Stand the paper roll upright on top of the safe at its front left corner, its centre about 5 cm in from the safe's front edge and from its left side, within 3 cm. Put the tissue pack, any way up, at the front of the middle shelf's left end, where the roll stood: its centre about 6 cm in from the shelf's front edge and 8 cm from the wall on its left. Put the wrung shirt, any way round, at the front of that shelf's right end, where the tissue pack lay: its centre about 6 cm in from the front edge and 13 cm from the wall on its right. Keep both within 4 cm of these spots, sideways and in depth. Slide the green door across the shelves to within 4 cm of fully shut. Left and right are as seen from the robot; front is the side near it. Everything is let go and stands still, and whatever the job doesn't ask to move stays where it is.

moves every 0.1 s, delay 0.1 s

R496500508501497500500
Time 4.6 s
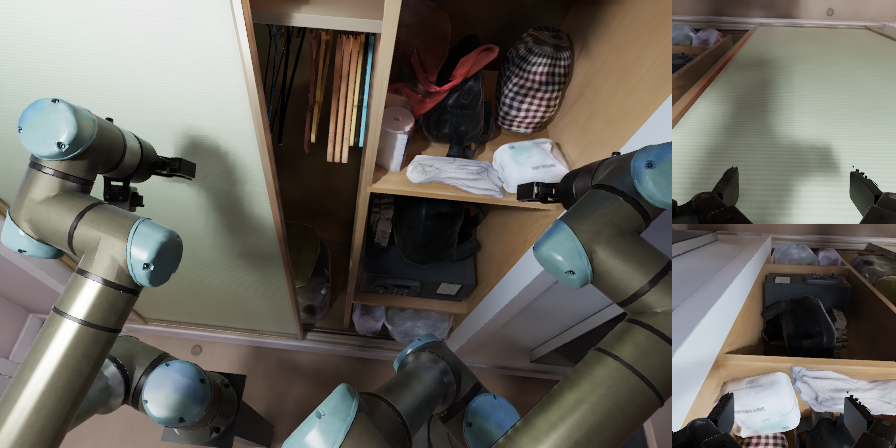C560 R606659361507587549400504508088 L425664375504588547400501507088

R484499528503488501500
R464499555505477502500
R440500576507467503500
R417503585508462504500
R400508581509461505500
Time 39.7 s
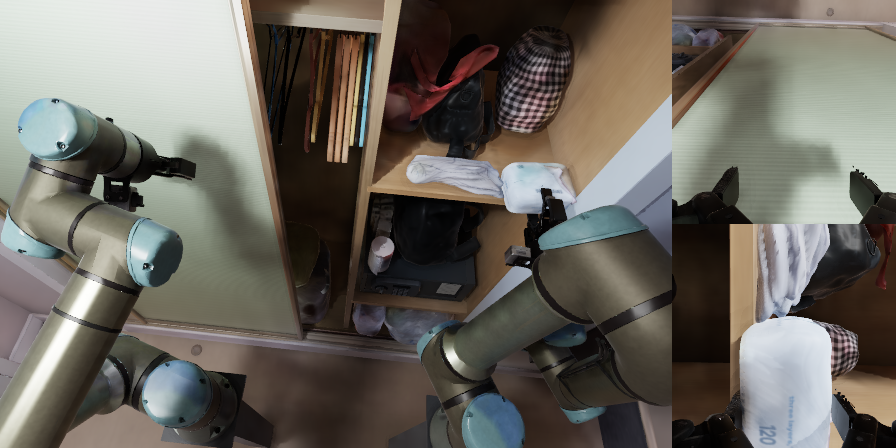C560 R623693386509502600500400502064 L425664374504588547400501507088

R500500500500500500460
R500500500500500500460
R500500500500500500460
R500499500500500500460
R500496500
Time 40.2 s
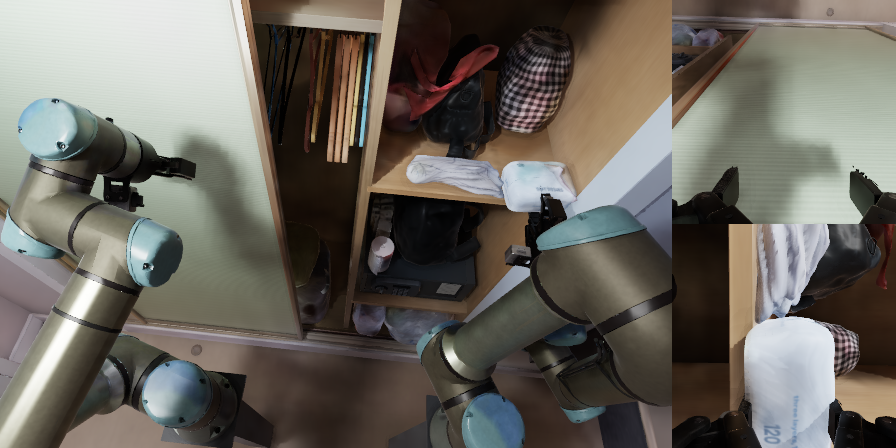C560 R623693386509502600500400502056 L425664374504588547400501507088

R500492500
R498487500
R497486500
R497485500
R497486499
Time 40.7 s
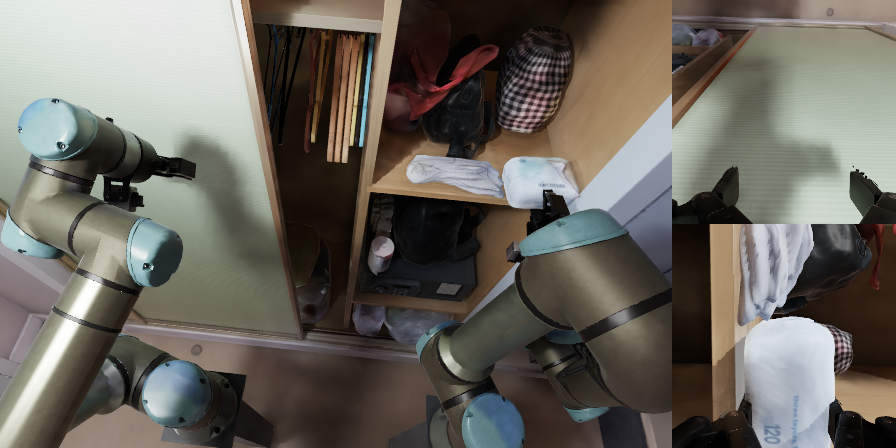C560 R622688386509502600501400502056 L425664374504588547400501507088

R496486499499500500490
R495486499
R494486499498500500490
R494487499
R494487499
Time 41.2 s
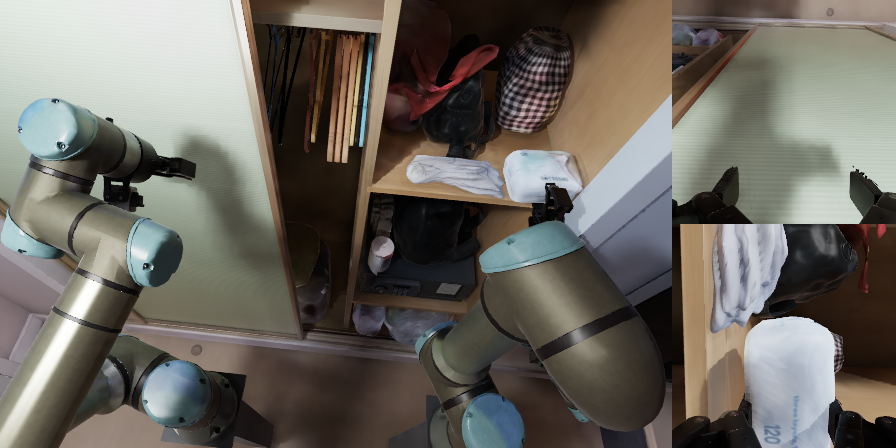C560 R620682385509504600501400504056 L425664374504588547400501507088

R494487500499500500490
R494486500
R494486499498500499490
R495488499
R495488499498500500490
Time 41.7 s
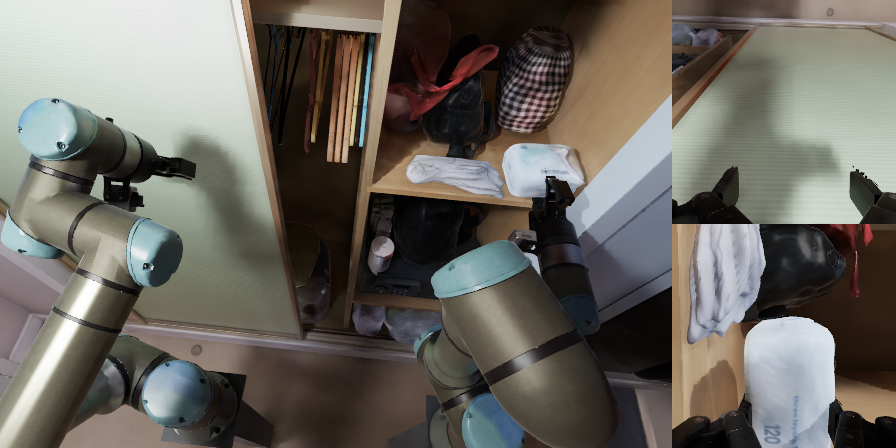C560 R618676385509506599501400506056 L425664374504588547400501507088

R497493500
R499497500
hold
hold
hold
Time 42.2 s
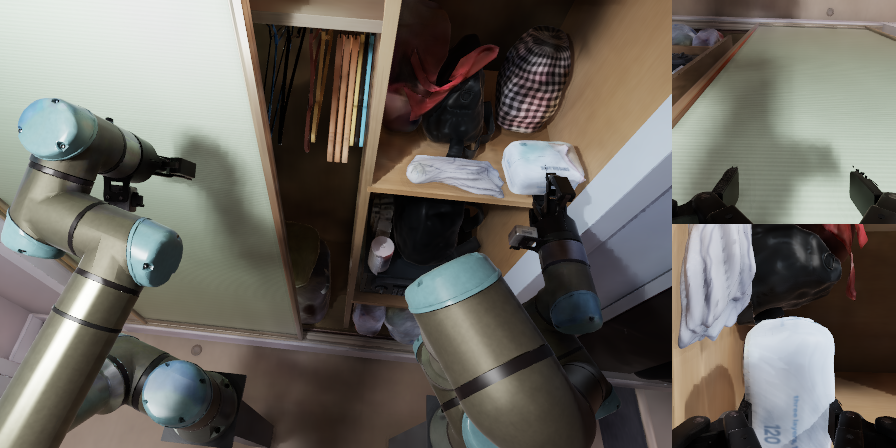C560 R617674385509507599501400507056 L425664374504588547400501507088

hold
R496497500500500498490
R491496500500500496490
R487494500500499495490
R486494500499499495490
R486493500499499495490
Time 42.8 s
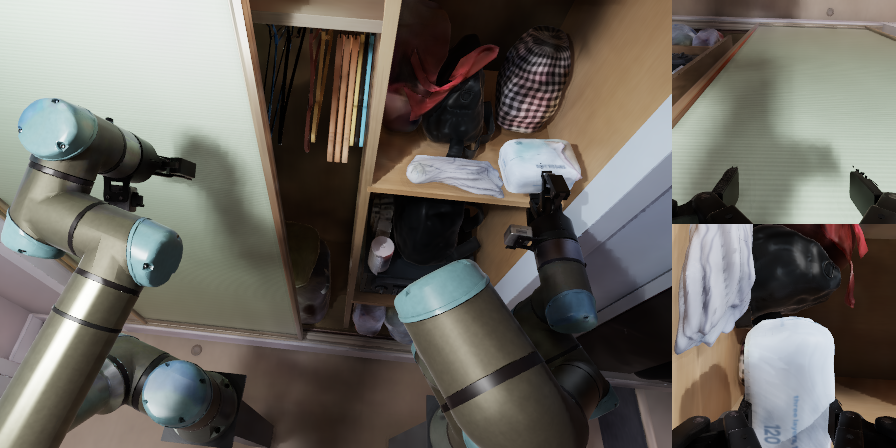C560 R614672385509507599496400507056 L425664374504588547400501507088

R485493501499500494490
R485494501500500495490
R485494501500500495490
R486494500500500495490
R485494500499499494490
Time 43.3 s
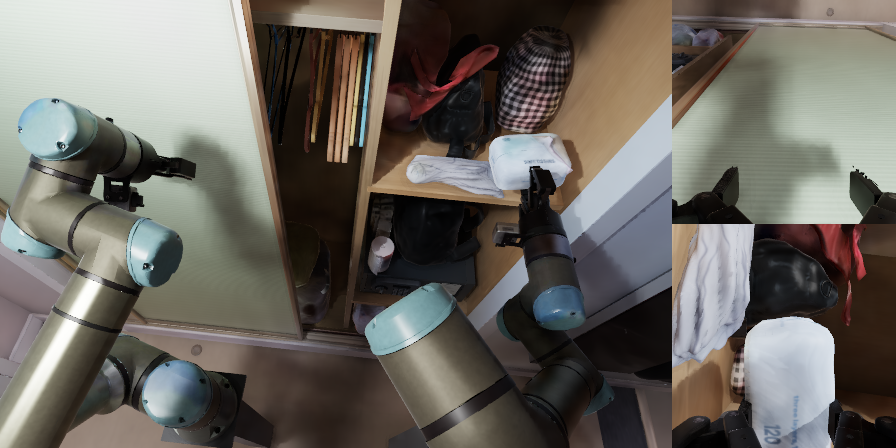C560 R607669385509507599488401508056 L425664374504588547400501507088

R485494500499499494490
R485494500499499493490
R486494501500500493490
R485494501500500493490
R485495501500500493490
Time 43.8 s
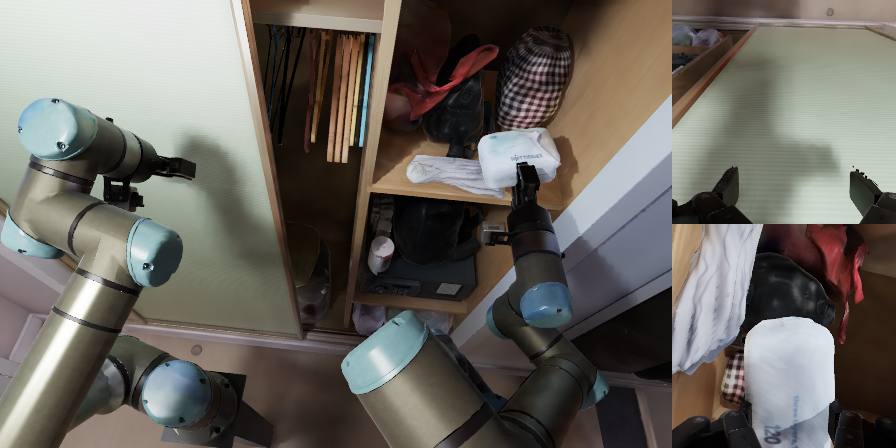C560 R600666385509507599478403509056 L425664374504588547400501507088

R485495500500500493490
R485495501499500492490
R485495501499499492490
R484496501499499491490
R485497501500499492490
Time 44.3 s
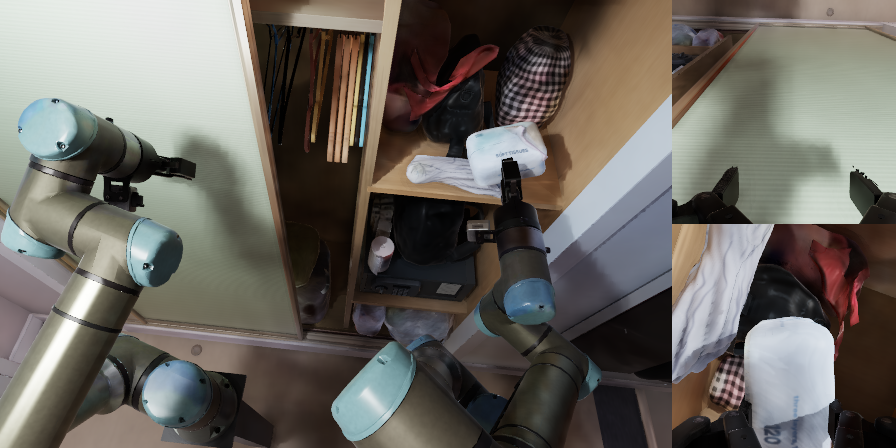C560 R593664386509507599466407510056 L425664374504588547400501507088

R484496501500500491490
R485496501500500491490
R485497501500500490490
R485498502500500490490
R485498502499500490490
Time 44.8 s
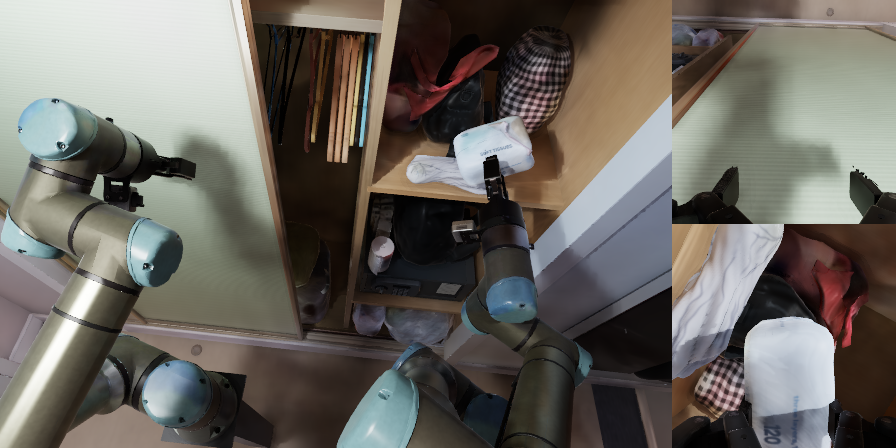C560 R586663386510506599452413510056 L425664374504588547400501507088

R484498502499499490490
R485499501499499490490
R484499502500499489490
R484499502500500489490
R484499502500500489490
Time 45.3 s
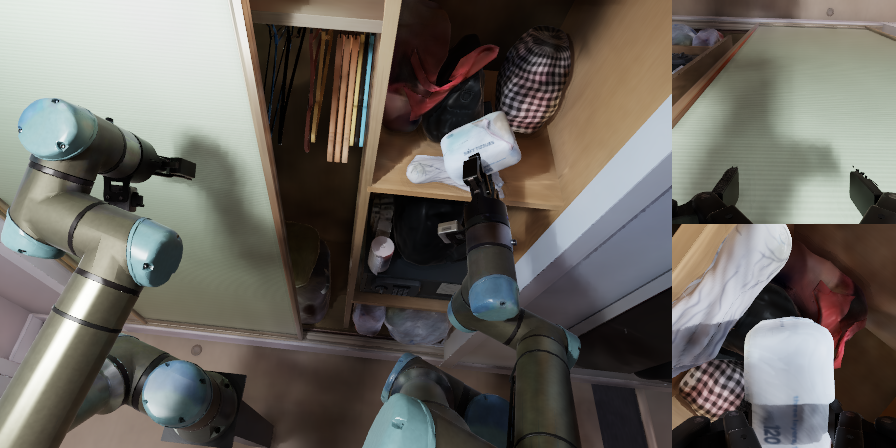C560 R579662387510505599438422510056 L425664374504588547400501507088

R485499501500500489490
R485499502500499489490
R485499502500499489490
R484499502499500489490
R484499501499500489490
